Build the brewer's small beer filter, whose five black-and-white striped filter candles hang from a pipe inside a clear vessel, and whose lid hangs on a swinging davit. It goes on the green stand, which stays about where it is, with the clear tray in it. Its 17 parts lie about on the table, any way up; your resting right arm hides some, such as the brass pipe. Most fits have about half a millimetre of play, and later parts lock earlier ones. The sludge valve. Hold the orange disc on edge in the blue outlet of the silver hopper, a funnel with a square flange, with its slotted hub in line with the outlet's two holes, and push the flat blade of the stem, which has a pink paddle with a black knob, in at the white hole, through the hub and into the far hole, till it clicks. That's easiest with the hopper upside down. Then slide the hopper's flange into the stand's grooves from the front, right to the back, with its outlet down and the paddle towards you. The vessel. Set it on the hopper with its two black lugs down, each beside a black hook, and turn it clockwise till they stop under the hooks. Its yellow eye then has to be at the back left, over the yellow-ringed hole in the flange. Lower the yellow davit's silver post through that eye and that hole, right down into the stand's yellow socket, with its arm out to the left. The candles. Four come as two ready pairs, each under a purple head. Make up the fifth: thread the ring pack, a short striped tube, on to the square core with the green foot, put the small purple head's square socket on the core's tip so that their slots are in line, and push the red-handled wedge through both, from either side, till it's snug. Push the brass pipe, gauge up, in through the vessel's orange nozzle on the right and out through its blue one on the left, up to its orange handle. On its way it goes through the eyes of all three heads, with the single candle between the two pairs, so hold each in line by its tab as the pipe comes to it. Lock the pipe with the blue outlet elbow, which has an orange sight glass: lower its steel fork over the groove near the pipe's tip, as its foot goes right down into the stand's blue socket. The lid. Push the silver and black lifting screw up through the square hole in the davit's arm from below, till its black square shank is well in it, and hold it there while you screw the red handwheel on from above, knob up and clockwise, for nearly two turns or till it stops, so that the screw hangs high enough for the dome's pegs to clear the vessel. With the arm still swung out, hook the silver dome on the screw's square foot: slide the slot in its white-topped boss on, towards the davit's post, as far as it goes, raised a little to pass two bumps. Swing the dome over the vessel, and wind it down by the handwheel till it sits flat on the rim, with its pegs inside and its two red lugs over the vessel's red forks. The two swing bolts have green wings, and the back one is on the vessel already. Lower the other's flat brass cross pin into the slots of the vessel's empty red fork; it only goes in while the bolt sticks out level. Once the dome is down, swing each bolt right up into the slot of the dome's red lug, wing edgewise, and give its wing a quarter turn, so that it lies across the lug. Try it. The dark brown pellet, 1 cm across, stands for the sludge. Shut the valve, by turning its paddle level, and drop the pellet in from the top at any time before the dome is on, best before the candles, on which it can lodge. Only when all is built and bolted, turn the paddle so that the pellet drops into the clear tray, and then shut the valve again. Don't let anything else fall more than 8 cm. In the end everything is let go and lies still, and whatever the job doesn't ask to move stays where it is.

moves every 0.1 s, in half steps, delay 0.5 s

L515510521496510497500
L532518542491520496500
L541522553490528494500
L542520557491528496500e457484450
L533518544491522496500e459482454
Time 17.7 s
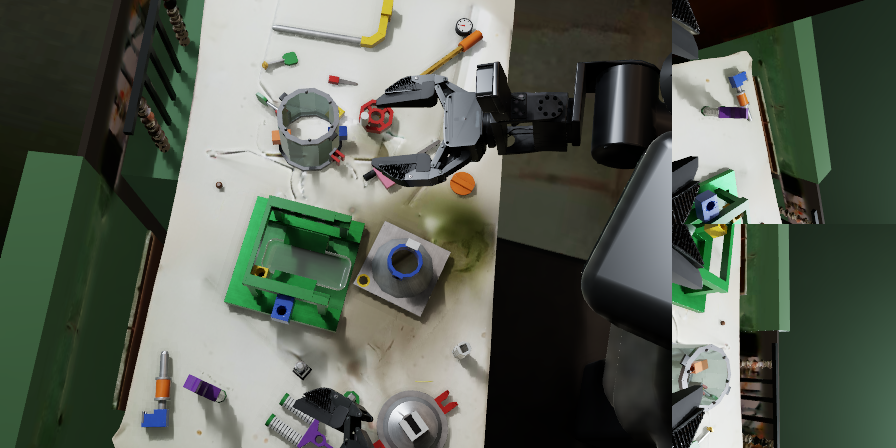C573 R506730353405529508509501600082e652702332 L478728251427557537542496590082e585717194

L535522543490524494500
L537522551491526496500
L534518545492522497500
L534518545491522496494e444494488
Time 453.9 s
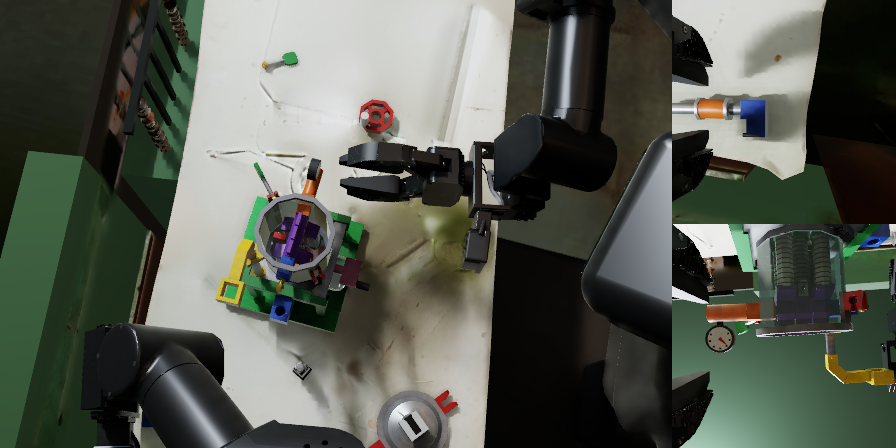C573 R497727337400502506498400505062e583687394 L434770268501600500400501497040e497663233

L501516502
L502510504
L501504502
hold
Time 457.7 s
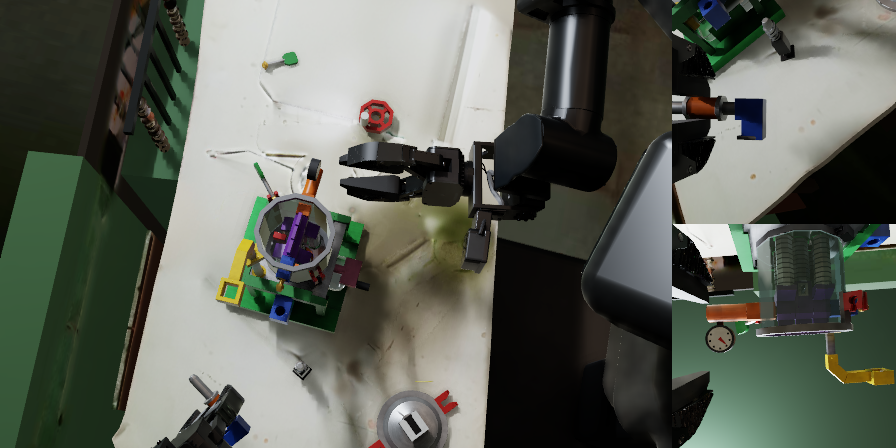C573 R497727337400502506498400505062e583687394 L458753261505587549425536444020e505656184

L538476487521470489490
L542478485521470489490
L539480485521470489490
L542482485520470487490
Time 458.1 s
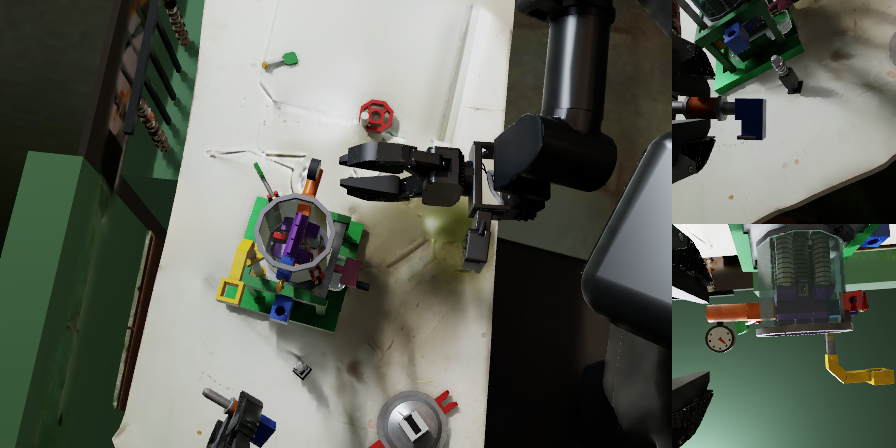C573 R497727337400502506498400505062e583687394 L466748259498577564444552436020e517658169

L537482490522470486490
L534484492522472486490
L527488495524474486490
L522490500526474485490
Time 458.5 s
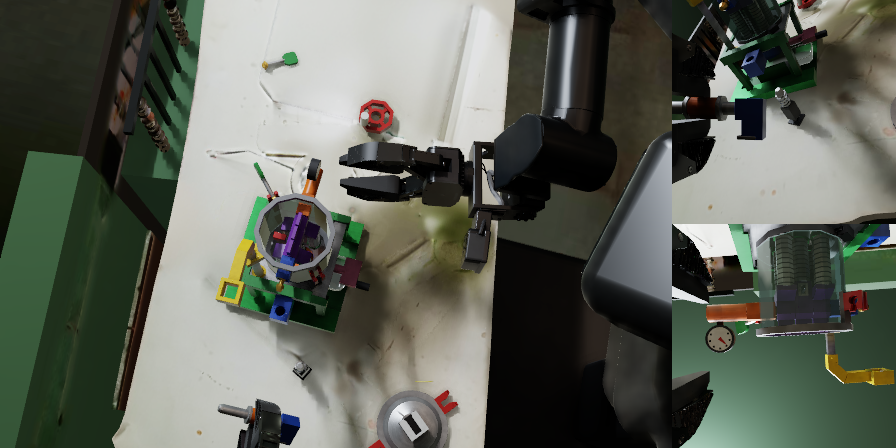C573 R497727337400502506498400505062e583687394 L474743256488566574462566435020e530657158

L516494505525476483490
L513496509525478483490
L505498513527480482490
L503502514528482481490
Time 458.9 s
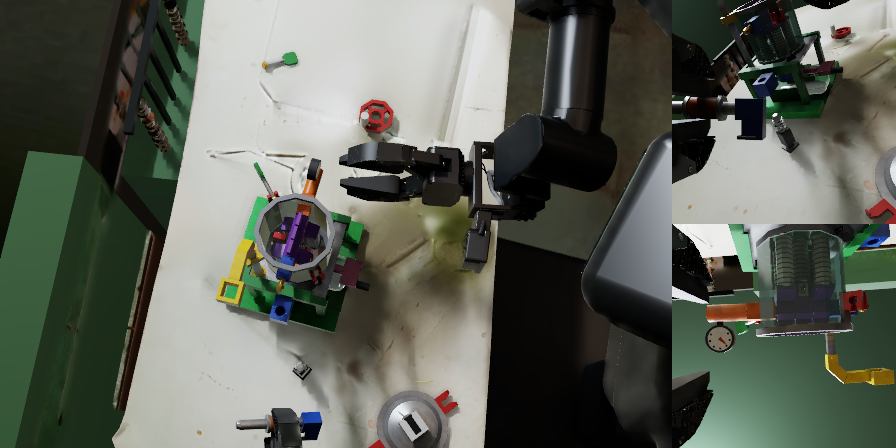C573 R497727337400502506498400505062e583687394 L480739255477555580482579441020e541656152

L498502519527482482490
L500504518526480480490
L498502519528482481490
L500504518528482481490
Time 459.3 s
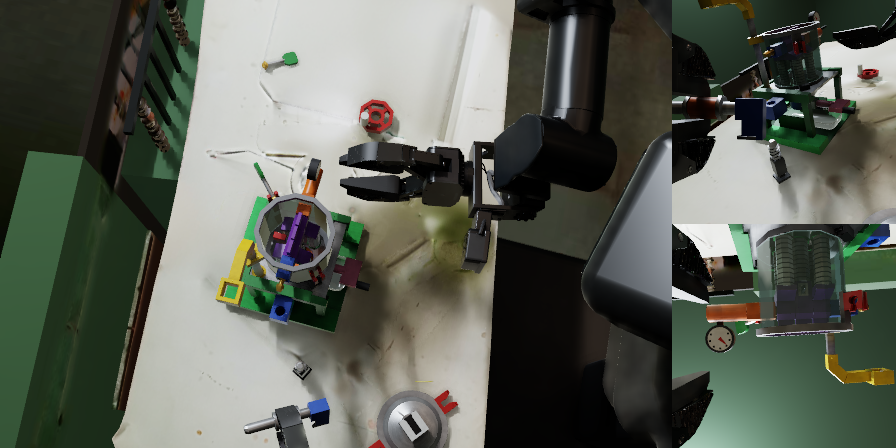C573 R497727337400502506498400505062e583687394 L482737256468542585501590456020e545656151

L497504517527482482490
L500504518527482482490
L498504519527482482490
L498504519527482482490
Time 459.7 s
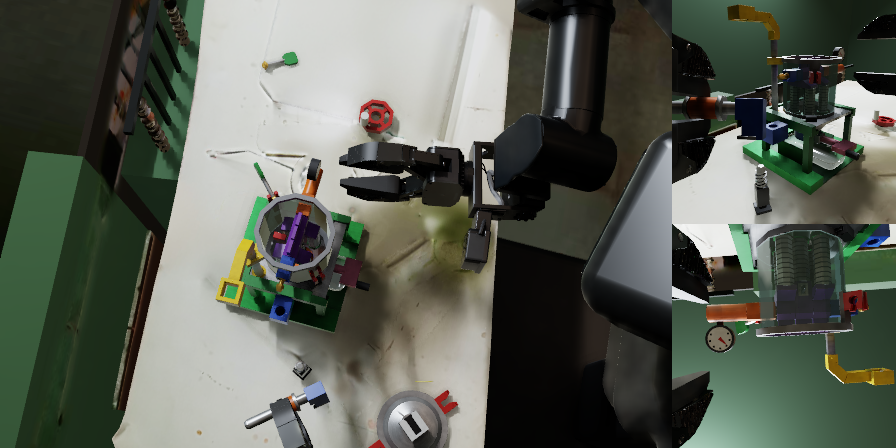C573 R497727337400502506498400505062e583687394 L481736260461528588517596477020e542659152

L498502519527482482490
L498504519528482481490
L498504519528482481490
L498504519528482481490
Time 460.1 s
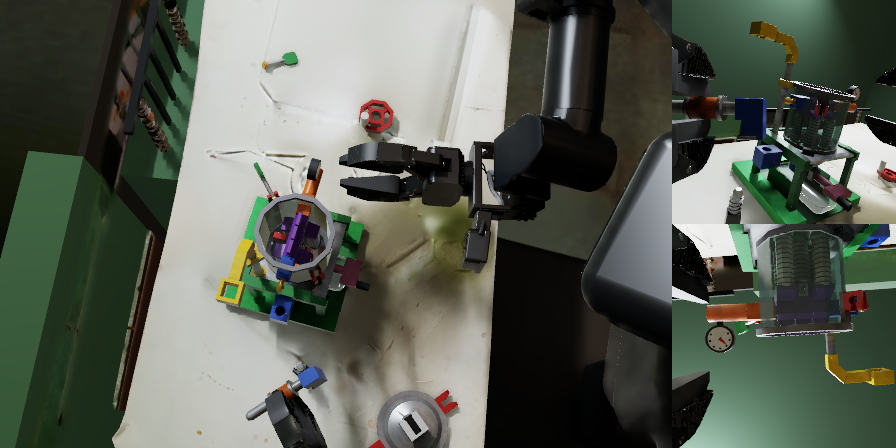C573 R497727337400502506498400505062e583687394 L481736263453517587529596497020e538663154

L498502519527482482490
L497502520527484482490e474528529
L497500521528484481490e474530533
L497500521528482481490
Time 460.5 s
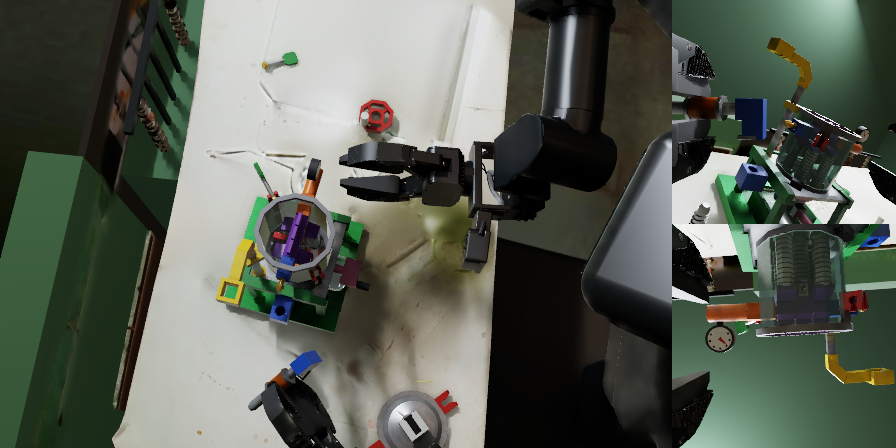C573 R497727337400502506498400505062e583687394 L479736267442506582540589522020e533669158

L498500519528482481490
L497502520528482484490
L495502521528482484490
L497500521528482481490
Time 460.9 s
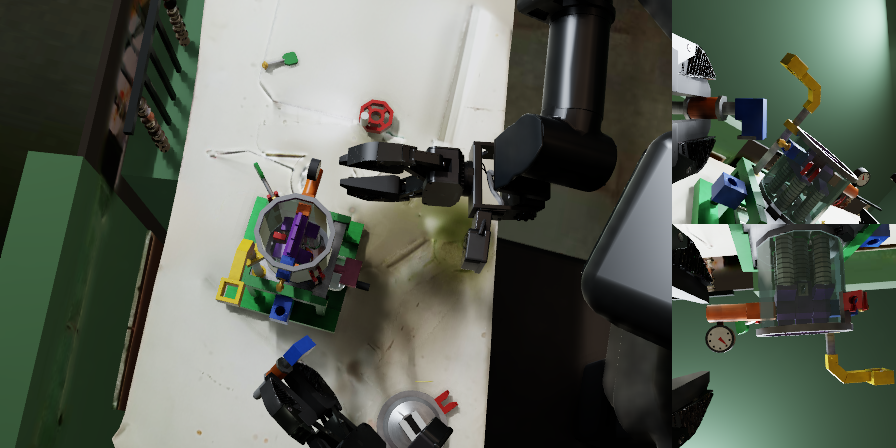C573 R497727337400502506498400505062e583687394 L479736271431497572547575548020e529676165

L497500520528482481490
L497500520529482483490
L496500518529482483490
L497502520528482481490
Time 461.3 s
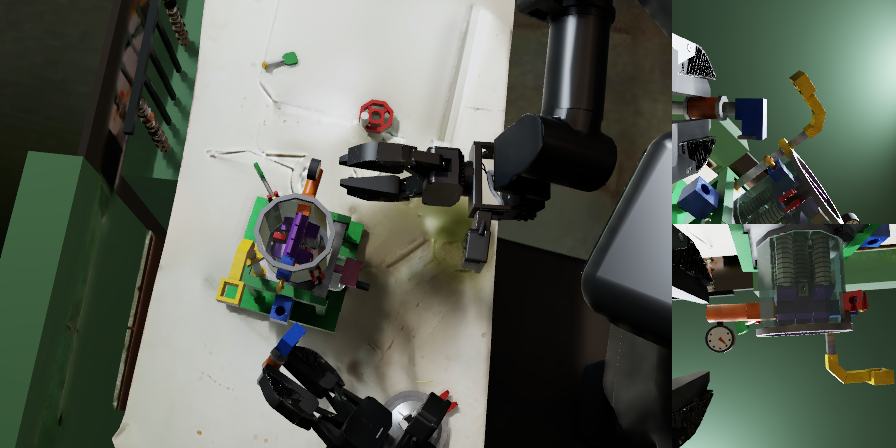C573 R497727337400502506498400505062e583687394 L478736274421493561547557568020e526684171

L496500518528482481490e523546528
L497500520529482483490e530548528
L495504516529480483490
L497502520528482484490
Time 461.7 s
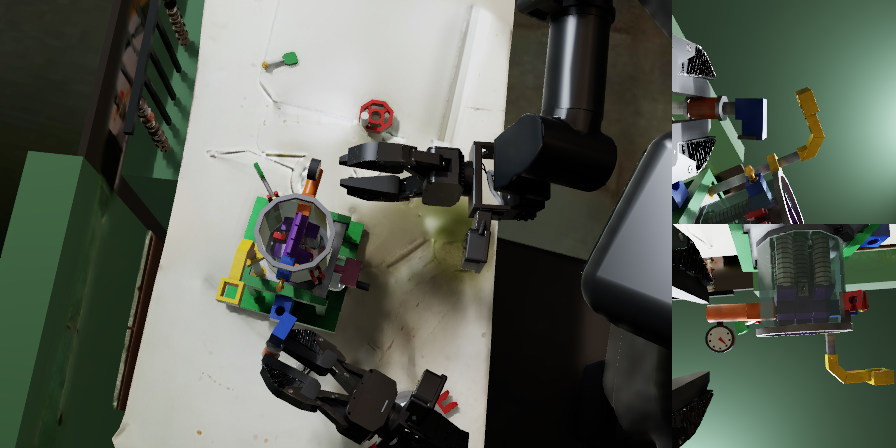C573 R497727337400502506498400505062e583687394 L477736278413492548543535584020e525692178

L499502521515490490490
L500506518504496495490e532528511
L500506513e539528502
L504506507504498498490
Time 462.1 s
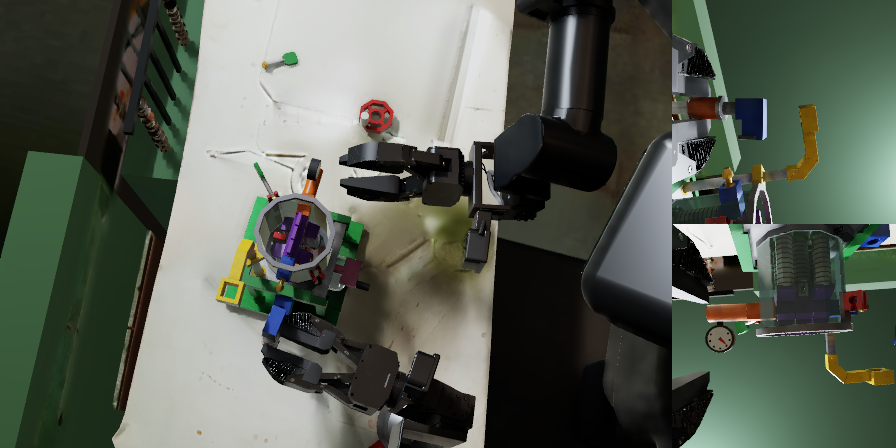C573 R497727337400502506498400505062e583687394 L476736282406495534534511594020e529700185

L503504510
L502504513
L500502513e526518507
L499500507e532518502
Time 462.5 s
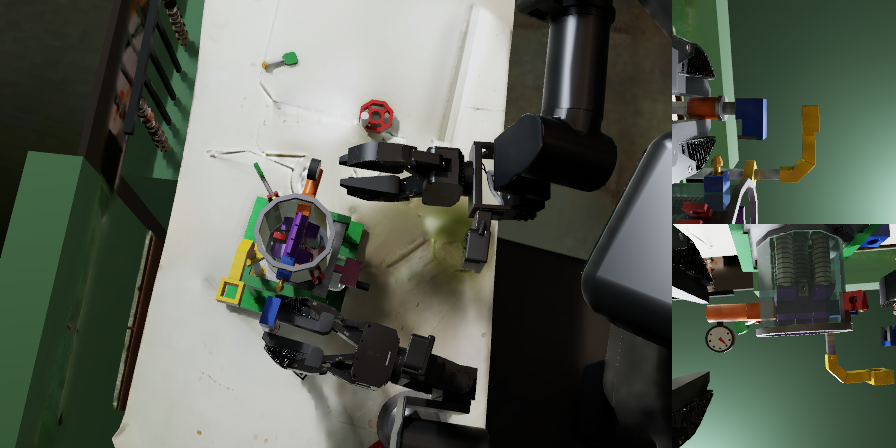C573 R497727337400502506498400505062e583687394 L476737286404498528528501596020e532706190

hold
hold
hold
hold
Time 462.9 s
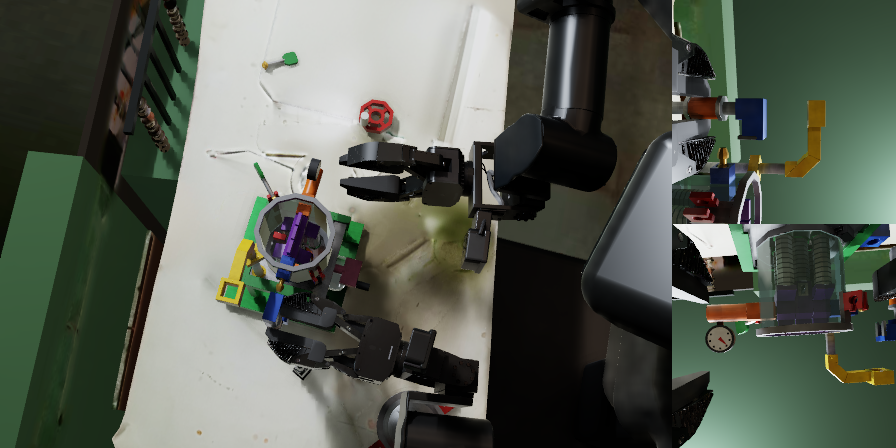C573 R497727337400502506498400505062e583687394 L477738288404498528528500596020e535709191

hold
hold
L501500506
L501504511501502497490
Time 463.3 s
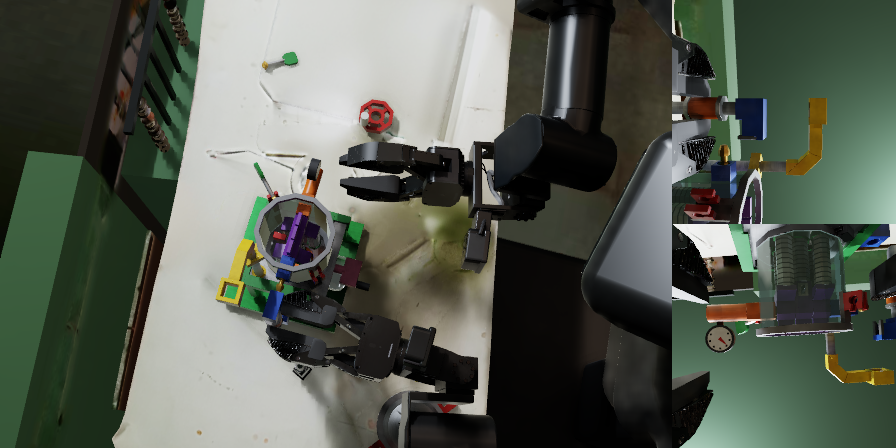C573 R497727337400502506498400505062e583687394 L477738288404498528528500596020e539710191

L502504508
L498506505499502498490e516506496
L500506509499504498490e517506498
L500504504
L501502506
L503502510502502499490
L503504510
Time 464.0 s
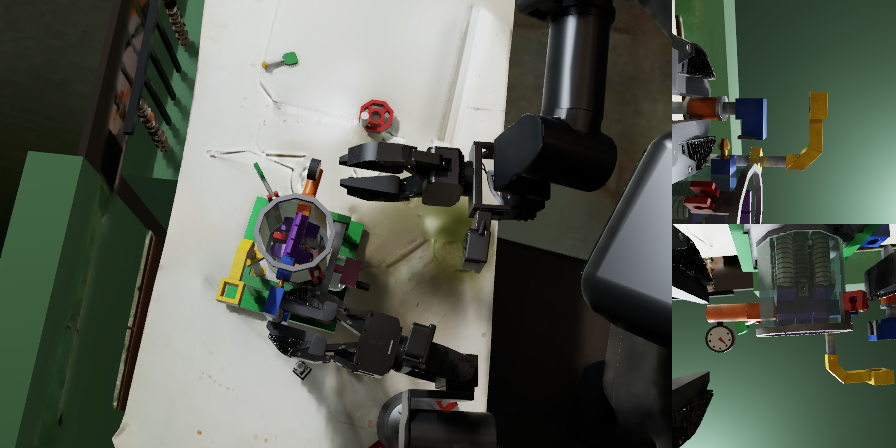C573 R497727337400502506498400505062e583687394 L477739290404499529529499596020e539711192

L503502510
L505502509
L504502507
L502500504
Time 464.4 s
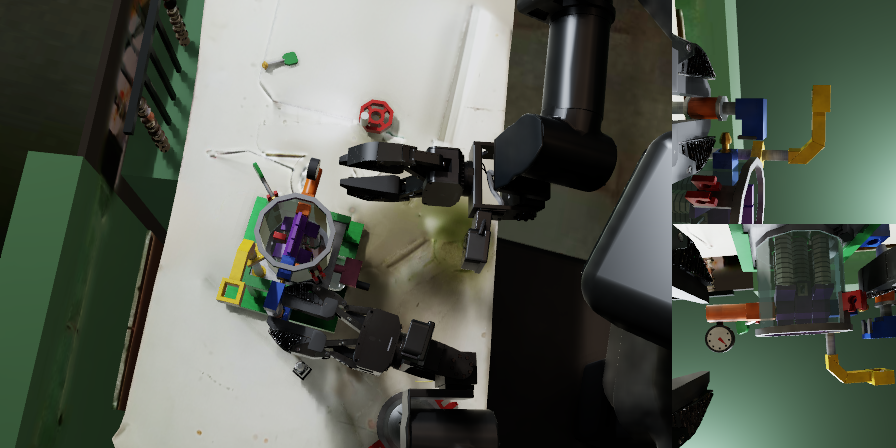C573 R497727337400502506498400505062e583687394 L477739291405499530530499595020e541712192

hold
hold
hold
L500502500
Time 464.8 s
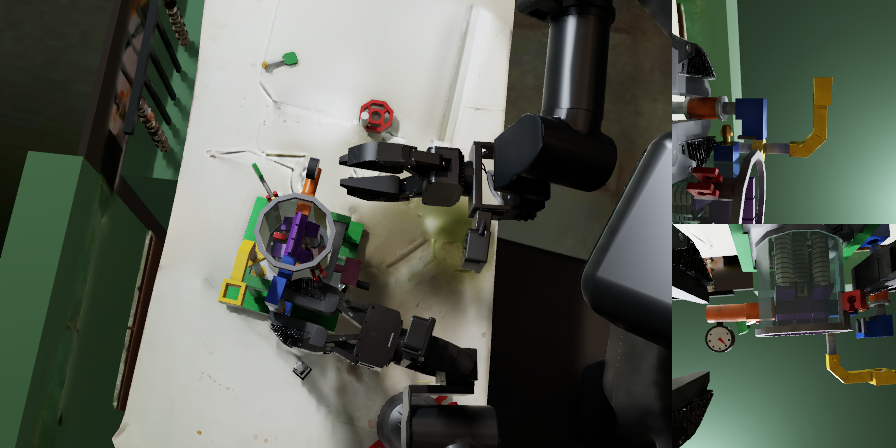C573 R497727337400502506498400505062e583687394 L478739293405499531531498595020e541712193

L503506501
L502508499
L502510499
L500510500500498500490
L500508500
L500508500
L500510500499498498490
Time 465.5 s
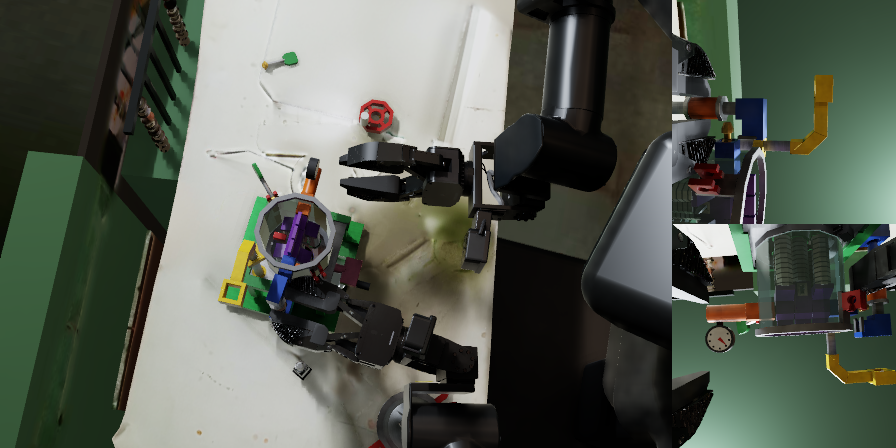C573 R497727337400502506498400505062e583687394 L478740294405499531531498595020e541713194

L500512500e514508506
L500512500e514508506
L502512499500496500490
L500510500
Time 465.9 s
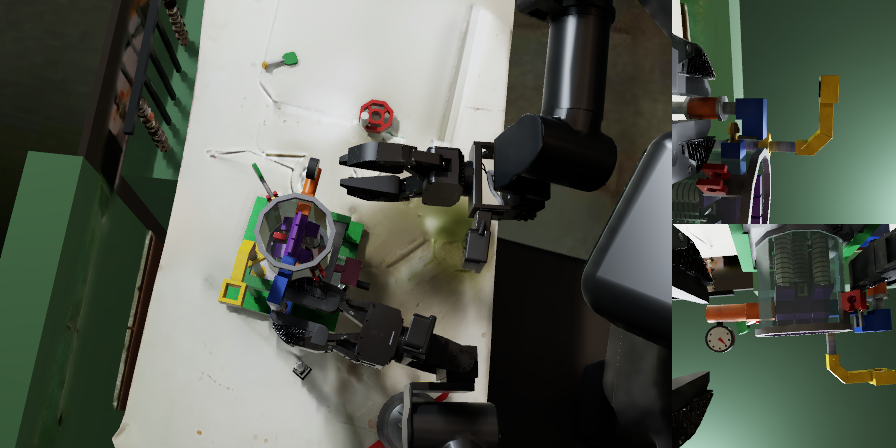C573 R497727337400502506498400505062e583687394 L478741294405499530530498595020e542713195

L500510500500496500490
L500510500
L500508500500496500490
L500510500
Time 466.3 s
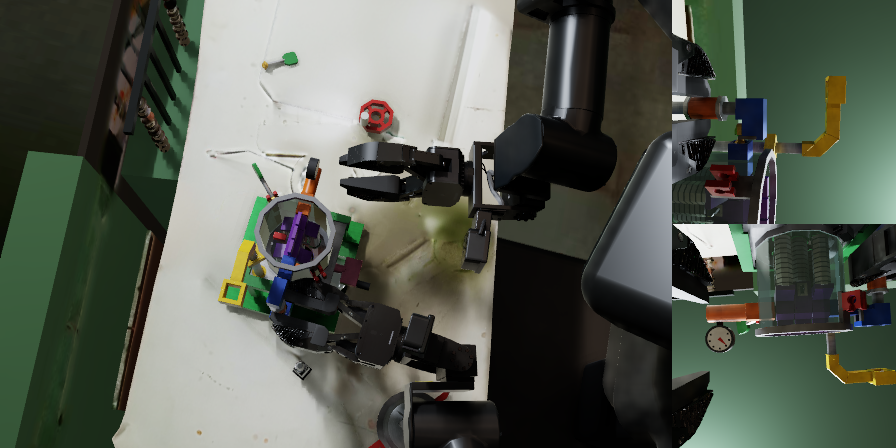C573 R497727337400502506498400505062e583687394 L478743293404500529529498596020e544714195

L500506500
hold
L500500500
hold
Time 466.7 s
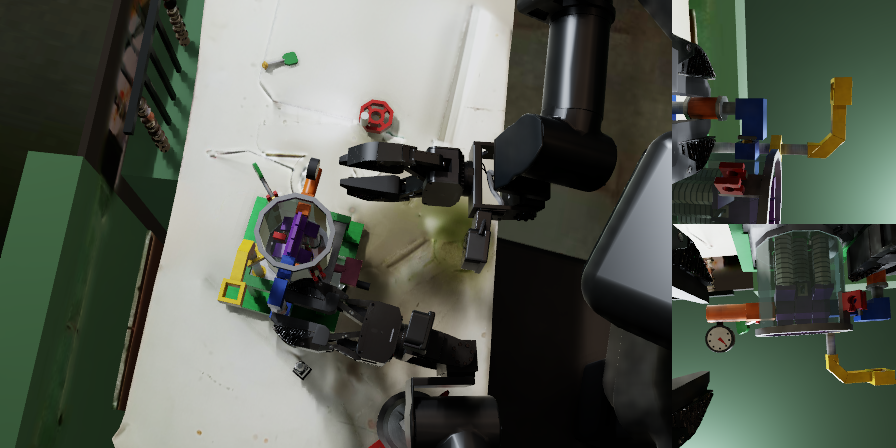C573 R497727337400502506498400505062e583687394 L478745293404499527527499596020e544716197

hold
hold
hold
L500500500500500500514
